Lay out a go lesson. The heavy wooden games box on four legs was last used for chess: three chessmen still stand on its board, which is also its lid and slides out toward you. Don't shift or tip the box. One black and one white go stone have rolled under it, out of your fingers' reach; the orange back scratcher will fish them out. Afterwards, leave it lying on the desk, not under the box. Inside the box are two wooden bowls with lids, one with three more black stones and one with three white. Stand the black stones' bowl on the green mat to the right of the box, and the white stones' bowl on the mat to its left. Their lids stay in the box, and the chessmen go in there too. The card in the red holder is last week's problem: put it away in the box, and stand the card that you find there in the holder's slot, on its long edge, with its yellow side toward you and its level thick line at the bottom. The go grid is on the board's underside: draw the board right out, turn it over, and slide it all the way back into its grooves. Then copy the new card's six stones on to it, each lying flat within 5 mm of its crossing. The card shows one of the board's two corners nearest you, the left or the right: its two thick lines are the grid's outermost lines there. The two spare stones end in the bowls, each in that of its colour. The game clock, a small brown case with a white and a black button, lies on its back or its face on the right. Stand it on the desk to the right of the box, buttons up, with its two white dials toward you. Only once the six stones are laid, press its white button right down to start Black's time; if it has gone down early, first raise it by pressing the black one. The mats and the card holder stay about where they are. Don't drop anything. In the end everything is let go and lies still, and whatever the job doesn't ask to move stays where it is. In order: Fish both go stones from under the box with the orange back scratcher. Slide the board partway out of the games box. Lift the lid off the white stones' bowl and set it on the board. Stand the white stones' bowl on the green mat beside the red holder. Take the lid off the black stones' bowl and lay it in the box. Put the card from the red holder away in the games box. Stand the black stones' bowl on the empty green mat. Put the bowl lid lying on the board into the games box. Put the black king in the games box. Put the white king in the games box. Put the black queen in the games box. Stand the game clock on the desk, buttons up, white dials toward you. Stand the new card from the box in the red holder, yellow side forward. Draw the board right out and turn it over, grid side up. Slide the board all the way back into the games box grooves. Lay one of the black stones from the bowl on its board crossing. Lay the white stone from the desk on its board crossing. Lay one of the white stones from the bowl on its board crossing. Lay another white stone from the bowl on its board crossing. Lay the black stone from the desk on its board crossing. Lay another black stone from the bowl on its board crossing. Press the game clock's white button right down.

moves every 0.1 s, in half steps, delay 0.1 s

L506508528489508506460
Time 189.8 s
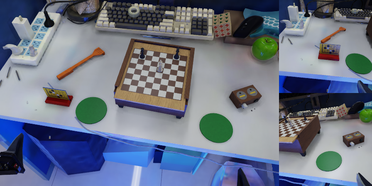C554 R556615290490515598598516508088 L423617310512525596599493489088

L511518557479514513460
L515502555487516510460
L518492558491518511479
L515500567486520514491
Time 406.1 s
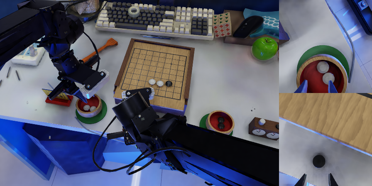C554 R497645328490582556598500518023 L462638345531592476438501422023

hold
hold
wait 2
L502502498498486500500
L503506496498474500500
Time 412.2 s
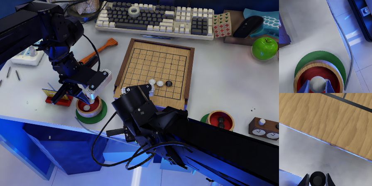C554 R497642328490583555598500518018 L464637343534591478446500416018

R502468502
R501470504506502501490
R501476506506504501490
R501480506506504499490
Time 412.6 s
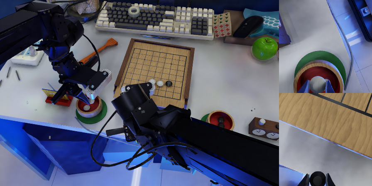C554 R497639327490583555598500518018 L464637343534591478446500416018

R501482508
R501482508
R503484508
R503486508
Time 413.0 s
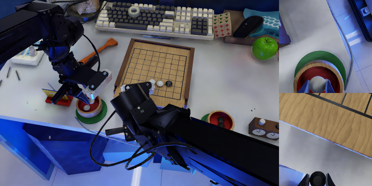C554 R497639327491583555598499518018 L464637343534591478446500416018

R501486506
R499490504
R498494502
hold
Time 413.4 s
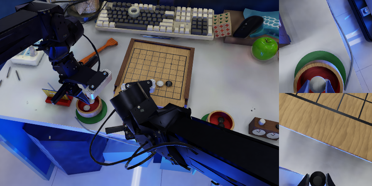C554 R497637328491582556599499517018 L464637343534591478446500416018

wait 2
R509464511500516502490
R520430518500532502490
R536426528498542500490
R548444530496544499490
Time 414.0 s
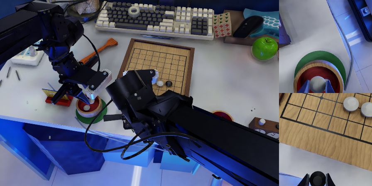C554 R498625332498580560600501502018 L464637343534591478446500416018

R557474537494544497490
R566496542494544497490
R548506526494528497490
R546512530496526497490
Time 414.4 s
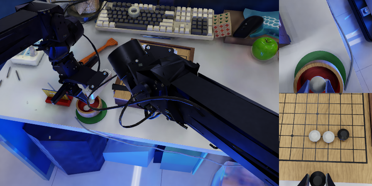C554 R507620340511581558598502479018 L464637343534591478446500416018

R547514536496526497490
R547518538496526499490
R537514521496518497490
R526512517496514497490
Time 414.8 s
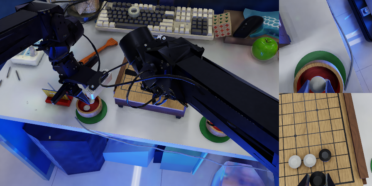C554 R514621347520581555593501464018 L464637343534591478446500416018

R524512515496514497490
R526514517496514499490
R528514515498512496490
R522512511498510496490
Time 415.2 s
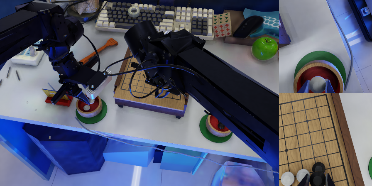C554 R517622350524582553590502457018 L464637343534591478446500416018

R519512508498508496490
R517512506496508499490
R517510508496508499490
R519512508496508497490
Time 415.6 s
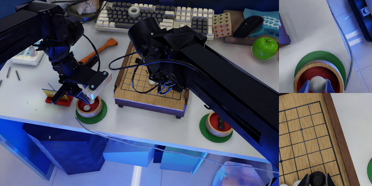C554 R519622353526581552588502453018 L464637343534591478446500416018

R515512504496506497490
R510512499
R508510497
R506508497
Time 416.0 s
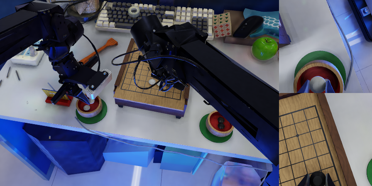C554 R521622354528582551587502450018 L464637343534591478446500416018

R506510497
R508510497
R506508497
R504504498
R502504498
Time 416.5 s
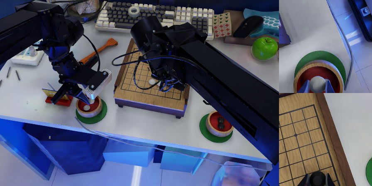C554 R521623354528582550587500450018 L464637343534591478446500416018

hold
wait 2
R503512506
R506524511
R504522512
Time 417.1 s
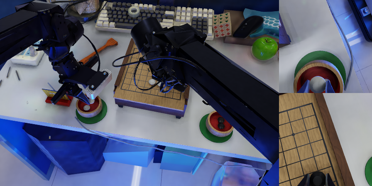C554 R522625354529582549586500450018 L464637343534591478446500416018

R499512508
R497502504
R497500504
R496498502
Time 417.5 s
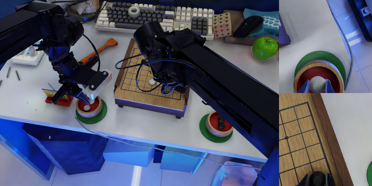C554 R523627355530582549586499449018 L464637343534591478446500416018

R496498502
R496498502
R496498502
R496498502500498500514 L510484499500484500490
R498500502500498500506 L518468500500468500490
R498492498 L529456502502458500490
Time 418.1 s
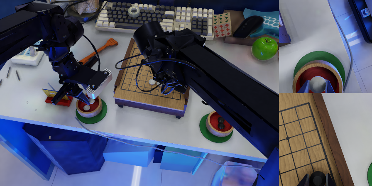C554 R523627355529582549586499449025 L464635343535592480454499411018

R498486496 L533454504502454498490
R497476492 L535462504500454498490
R494466489 L535468506500454498490
R519468473496496502500 L535474506502458498490
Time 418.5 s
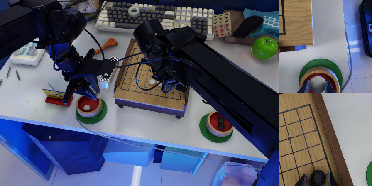C554 R523625355529582549587499450023 L471628343539591490479499402018

R543470458494492503500 L531478506502460500490
R547476462495490505500 L523482507502466500490
R552492469495488505500 L523486507502468500490
R552510465493486505500 L523488509504470501490
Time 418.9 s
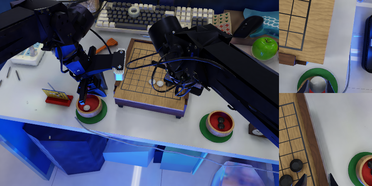C554 R531621347526585547589498454023 L476626342541591498500498400018

R556518463493484505500 L527488509504470501490
R534508480497490504500 L517488508504478499490
R528516484497488504500 L517490508504478499490
R533532476495486505500 L521490509504474499490
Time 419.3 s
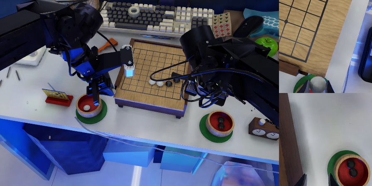C554 R540624342522587544591498459023 L480625343540592503513498401018

R544542468491486505500 L529488508504470499490
R530522484497490504500 L519490508504478499490
R525526487497488506500 L517490510504478501490
R530536480497486506500 L521492509504474501490
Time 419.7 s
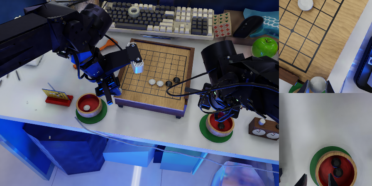C554 R547631336517590541594498465023 L484625343539592509527498404018

R541548473493486505500 L532490510506470499490
R526528485497490504500 L524492511506478499490
R504508499501494504500 L526492513506472499490
R495496505 L536494512504462499490
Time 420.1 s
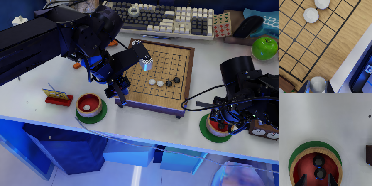C554 R554639332513592538596499471023 L489624343536592515542498409018

R494496503 L548494512504456499490
R494496501 L550496512504452499490
R494496501 L544496514504450499490
R494496501 L544494514504450498490
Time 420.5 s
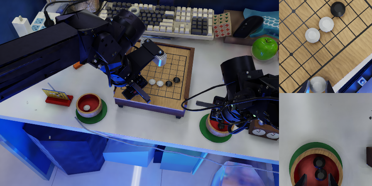C554 R554639332513592538596499471023 L497624343531592523562499421018

R496496501 L544494512504450499490
L542496511504450499490
L523498507502466502490
L517498508502470502490
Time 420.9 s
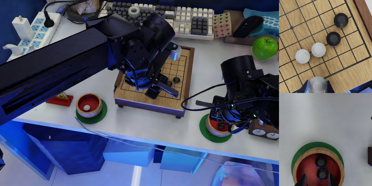C554 R554638333512591539596500472023 L507624343524592531581498442018

L517496510504470501490
L521496507504470501490
L515496504504480501490
L507496507504482501490
